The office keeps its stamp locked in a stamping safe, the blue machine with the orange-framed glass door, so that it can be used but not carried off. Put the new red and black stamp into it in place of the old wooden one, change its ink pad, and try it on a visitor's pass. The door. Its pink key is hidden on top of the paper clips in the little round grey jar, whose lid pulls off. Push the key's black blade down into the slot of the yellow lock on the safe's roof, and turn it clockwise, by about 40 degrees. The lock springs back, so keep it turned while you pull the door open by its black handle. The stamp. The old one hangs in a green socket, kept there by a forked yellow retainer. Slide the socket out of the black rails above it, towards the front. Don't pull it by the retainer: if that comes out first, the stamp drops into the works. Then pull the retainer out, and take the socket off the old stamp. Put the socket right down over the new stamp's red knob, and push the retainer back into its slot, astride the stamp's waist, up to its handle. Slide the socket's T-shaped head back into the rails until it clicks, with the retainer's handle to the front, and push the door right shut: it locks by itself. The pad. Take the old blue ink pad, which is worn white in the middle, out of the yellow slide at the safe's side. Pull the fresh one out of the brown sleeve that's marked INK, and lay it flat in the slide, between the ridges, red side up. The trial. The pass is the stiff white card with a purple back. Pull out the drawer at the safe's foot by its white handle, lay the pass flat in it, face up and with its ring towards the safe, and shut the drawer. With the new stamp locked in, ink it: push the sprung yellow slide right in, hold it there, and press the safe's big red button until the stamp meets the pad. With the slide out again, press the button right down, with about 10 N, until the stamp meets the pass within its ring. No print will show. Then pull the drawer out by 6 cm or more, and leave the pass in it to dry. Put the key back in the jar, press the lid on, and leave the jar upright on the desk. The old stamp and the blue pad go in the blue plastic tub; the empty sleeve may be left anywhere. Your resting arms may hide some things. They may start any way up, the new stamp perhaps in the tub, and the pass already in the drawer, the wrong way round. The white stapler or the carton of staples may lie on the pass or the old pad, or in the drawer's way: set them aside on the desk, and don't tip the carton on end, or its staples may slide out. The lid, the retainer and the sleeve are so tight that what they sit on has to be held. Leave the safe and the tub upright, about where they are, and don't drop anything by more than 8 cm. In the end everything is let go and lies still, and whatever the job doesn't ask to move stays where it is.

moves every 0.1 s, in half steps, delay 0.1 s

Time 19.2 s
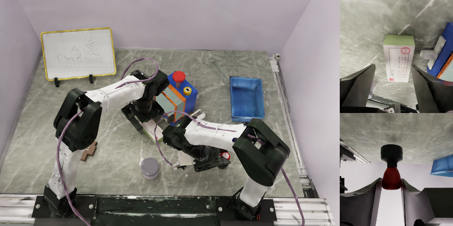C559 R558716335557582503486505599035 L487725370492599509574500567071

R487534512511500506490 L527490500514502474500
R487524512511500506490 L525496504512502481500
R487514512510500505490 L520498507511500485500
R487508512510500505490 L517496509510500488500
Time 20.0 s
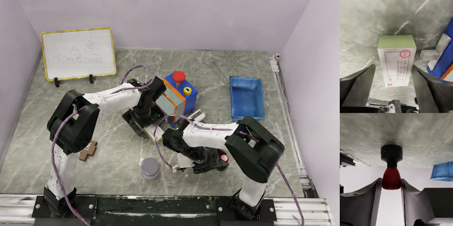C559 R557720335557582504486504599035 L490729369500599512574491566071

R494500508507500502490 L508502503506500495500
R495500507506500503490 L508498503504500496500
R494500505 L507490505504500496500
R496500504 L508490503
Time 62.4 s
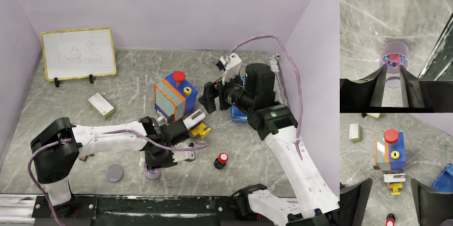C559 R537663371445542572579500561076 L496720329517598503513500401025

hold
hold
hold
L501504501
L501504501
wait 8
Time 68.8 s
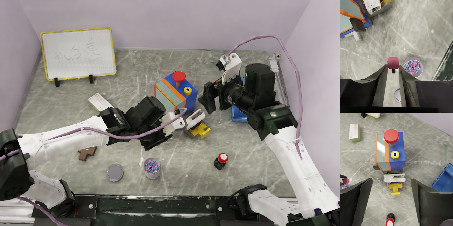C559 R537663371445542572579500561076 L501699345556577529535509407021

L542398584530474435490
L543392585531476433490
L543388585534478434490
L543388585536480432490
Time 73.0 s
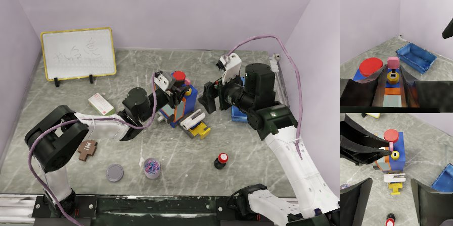C559 R537663371445542572579500561076 L522675387575483564564499424021

L509514510496500504490
L507514507
L505518506
L504514504
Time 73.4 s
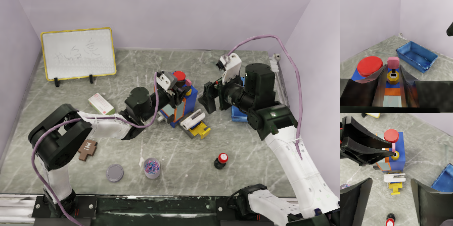C559 R537663371445542572579500561076 L523677388575485564564498424021

L504506504
L503496503
L501494501
L501494501
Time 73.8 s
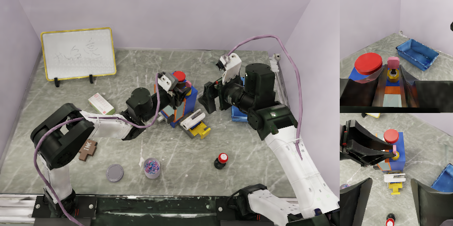C559 R537663371445542572579500561076 L523679389576486564564498424021

L501494501
L501494501
L501494501
L501494501
L501494501
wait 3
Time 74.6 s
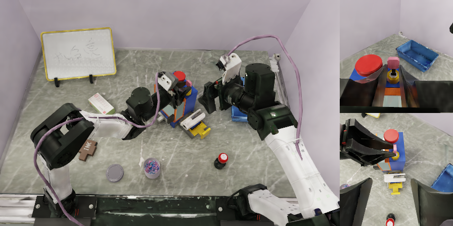C559 R537663371445542572579500561076 L524678389575486564564498424022

hold
L500504500
L499508501
L499510501
L499514501
L499514499
L499516499
L497520497
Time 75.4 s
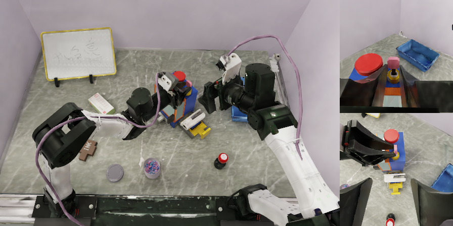C559 R537663371445542572579500561076 L524679389575485564565498424022

L497526497
L497528497
L497532494
L496540493
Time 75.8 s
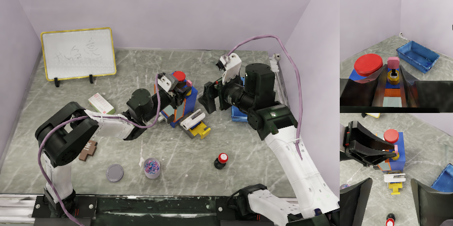C559 R537663371445542572579500561076 L524680390575483564565499424022

L495544494494498505490
L495542494494500505490
L493542493493500507490
L493542493491500508490
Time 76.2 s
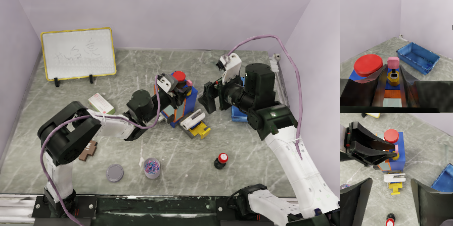C559 R537663371445542572579500561076 L524680390575481564565499424022

L495542491491500508490
L495542491491500508490
L493542493491500508490
L496542496492500510490
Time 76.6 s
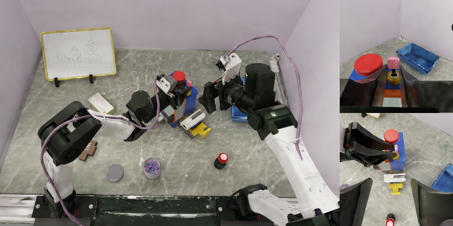C559 R537663371445542572579500561076 L524680389574479564565499424022

L497540497491500511490
L501538499491500511490
L503528500492500510490
L500500500500500500490
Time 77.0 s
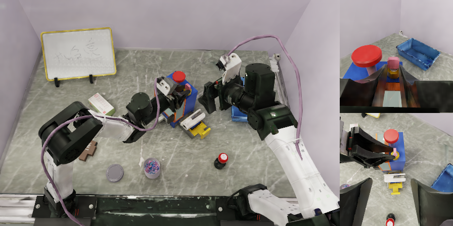C559 R537663371445542572579500561076 L523684389575484564565498424022

L500500500
hold
hold
L500500500500500500514
L500500500500500500509
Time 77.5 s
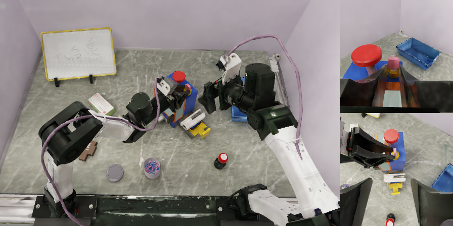C559 R537663371445542572579500561076 L523684389575484564565498424022

L500500500500500500508
L500490500
L501488501
L501488501
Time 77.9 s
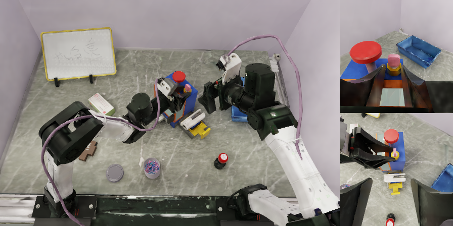C559 R537663371445542572579500561076 L523686389575486564565498424031

L501488501
R492512510497500500460 L501488501
R486526521497500500460 L501488501
R477546537497500500467 L492488491
R468560551499498499494 L481488482
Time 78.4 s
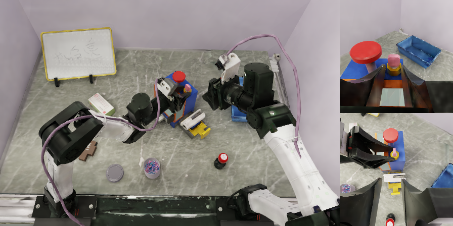C559 R536665373445544571579501561035 L523686389575486564565498424031

R470554541 L480488481
R468550542 L463488466
R470542544 L450486454
R470534541506498503500 L436484439497500503500
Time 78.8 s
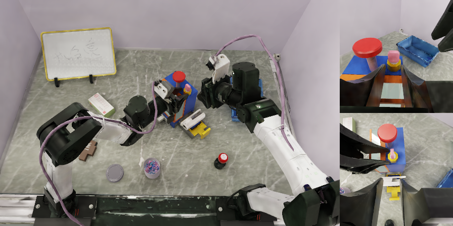C559 R533674379445546570579501562032 L519686385575485564565498424031

R471536537 L431480433496500504500
R481522523 L450474451
R487508512 L458482457497500506500
R490502504 L465492459495500510500
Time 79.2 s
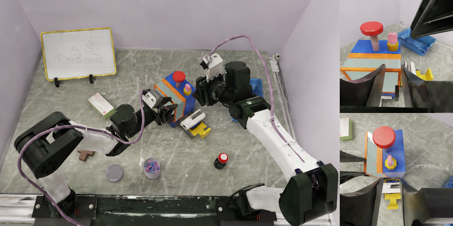C559 R530679383445546569579501562032 L511687377576490565565498424031

R491502502 L460522450491500517500
R492506500 L458534449489500518500
R493506498 L468526462494500514500
R494508497 L480540472495500513500
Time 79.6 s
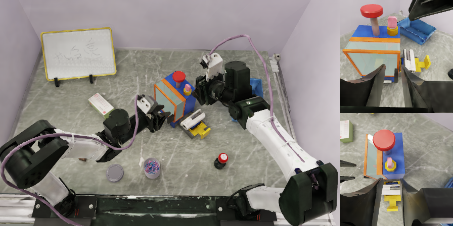C559 R529678384444545570578501562032 L504694370576503565565497424031

R496506498 L490540480500502508500
L494540481503502506500
L498524489506502503500
L503510492508502500500
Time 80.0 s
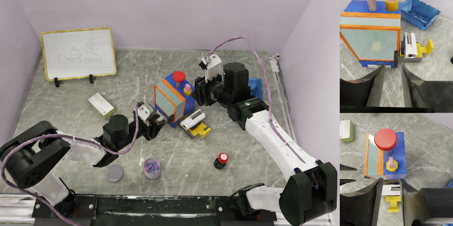C559 R529679383444545570578501562032 L501706367575514564565497424031

L507492499514502495500
L507492499514502495500
L506498497513502496500
L506490497514502495500
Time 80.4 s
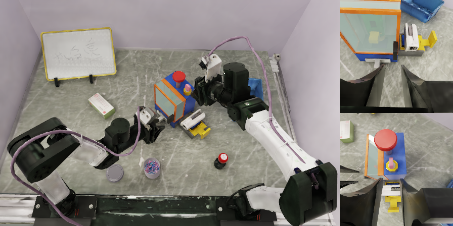C559 R529679384444544570578501562032 L501710366575516564565497424031

L508482500515502492500
L508482500513500494500
L507484499513500494500
L507484499513502494500
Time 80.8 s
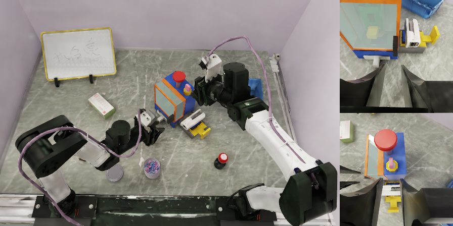C559 R529679384444544570578501562032 L501713366575515564565497424031

L506480500513502494500
L506474500513502494500
L507466502513502494500
L506466500513502494500
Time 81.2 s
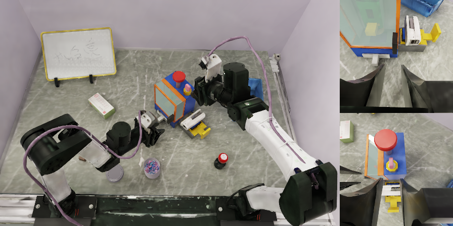C559 R529679384444544570578501562032 L501714366575516564565497424031

L506468500513502494500
L506468500513502494500
L506470500512502495500
L506476500509502495500
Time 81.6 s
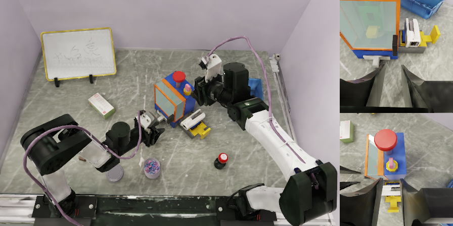C559 R529679384444544570578501562032 L502713366575513564565499424031

L504484499506502497500
L501488499
L501492499
L501494499
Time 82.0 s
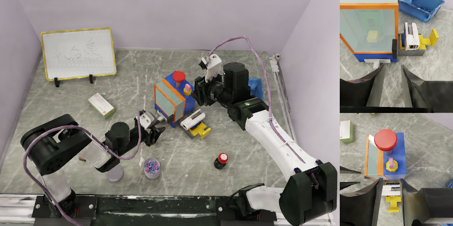C559 R529679384444545570578501562032 L502711367576510564565500424031

L501494499
hold
hold
L500506500
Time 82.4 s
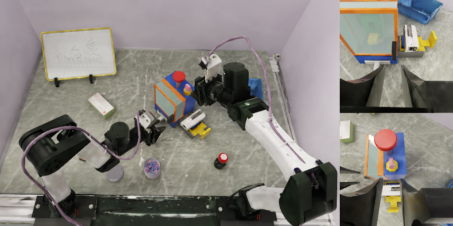C559 R529679384444545570578501562032 L502710366576509564565500424031

L500506500
L500506500
L500506500
L500506500
L500506500
L500506500
L500504500
hold
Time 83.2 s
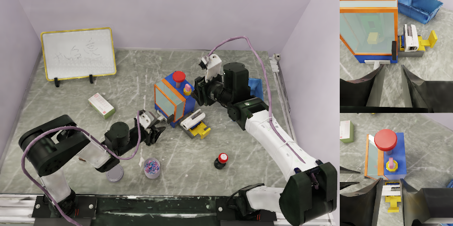C559 R529679384444545570578501562032 L502710366576510564565500424031

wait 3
R495504507 L510502508
R488508514 L516504515
R482512522 L527504524
R476508527 L534506528
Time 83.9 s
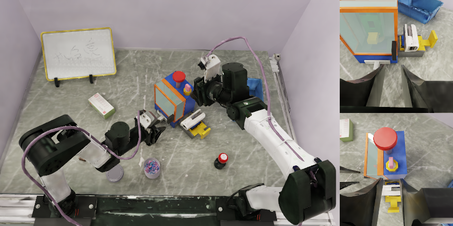C559 R528682384444548568578502563032 L503710367576509564565500424031

R482492528507500502500 L527508521
R483480529511502503500 L525510518
R484470530514502506500 L521510516
R483468532514502506500 L522508521
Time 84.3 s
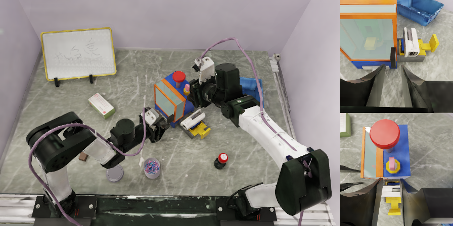C559 R526686385445550567578502563032 L506710370576509564564500423031

R482468530514502506500 L519508518
R482468530514502506500 L518508516
R482464530514502506500 L518510516
R482462533514502506500 L521510516497498500500
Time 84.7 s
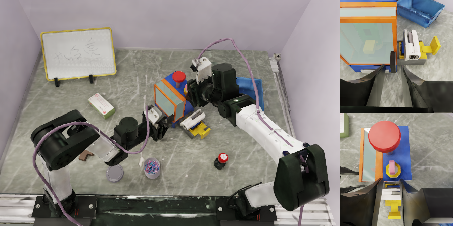C559 R524688387445551567578502563032 L509711372576509564564500423031

R484460530514502506500 L516508515
R487458528514502506500 L512508510
R491456522514502506500 L505506509
R492456521512500508500 L505506509
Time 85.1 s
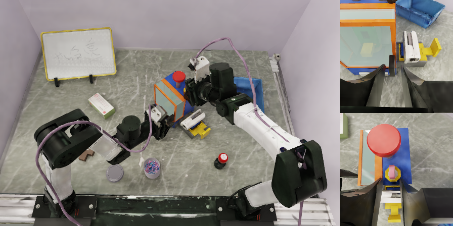C559 R524689388446551567578501563032 L510711373577510564564500423031

R492456521512500508500 L505506509
R492456521512500508500 L505506509
R493460520512500508500 L504506507
R495472513510500505500 L501504504
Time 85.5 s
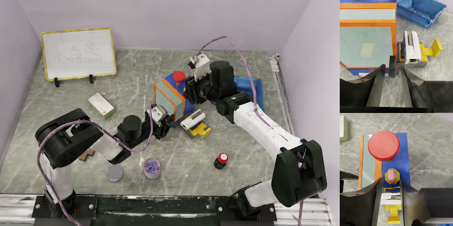C559 R523685390445547569578500562032 L511712373576510564565500424031

R498490504
hold
hold
hold
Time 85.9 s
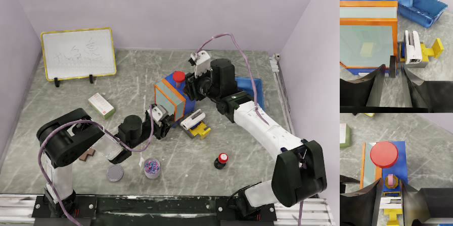C559 R522683391444545570578500562032 L511712374576510564565500424031

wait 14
R501502499499500501468 L500500500500500500469
R501502499499500501468 L500500500500500500469
R501502499500500500480 L500500500500500500481
R501502499500502500493 L500500500500500500491
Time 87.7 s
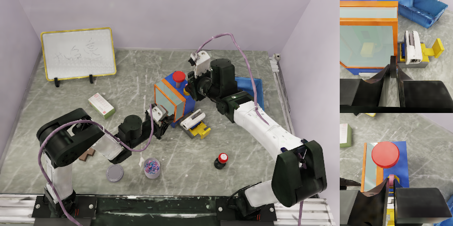C559 R522683391444545570578500563007 L511712374576510565565500424010

R501502499500500500493 L501500499500500500491
R503502500500502500493 L501500499500500500491
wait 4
R501506499500504500493
R501508499500506500493
R503508500500512500493
R503508500500516500493
R503508500499520499493
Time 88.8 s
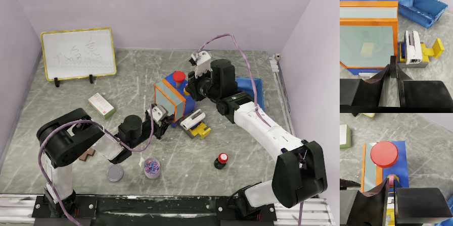C559 R522683391446544572580501560008 L511712374576510565565500424010

R503508500499520499493
R504508502499522499493
R504508502499522499493
R504508502501522499493
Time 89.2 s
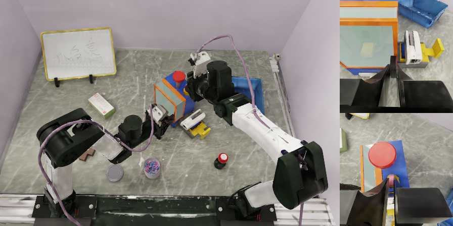C559 R522683391453545576585500553008 L511712374575510565565500424010

R504508502500524500493
R504508502500524500493
R504508502499524499493
R504508502499524499493
